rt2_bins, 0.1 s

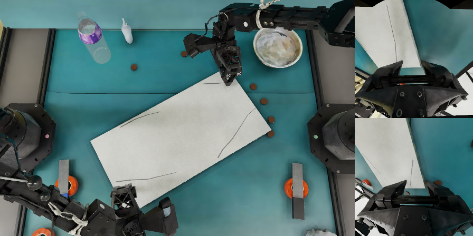R 205 -134 25, -35 -6 -94, 91 19 -35, 61. L -181 136 23, 35 6 -94, -92 -19 -35, 61. Camera -172 3 792, 29 1 -96, 0 -100 -1

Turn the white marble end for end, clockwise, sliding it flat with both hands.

0 125 125 128 128 129 126 0 131 131 128 128 127 126 0
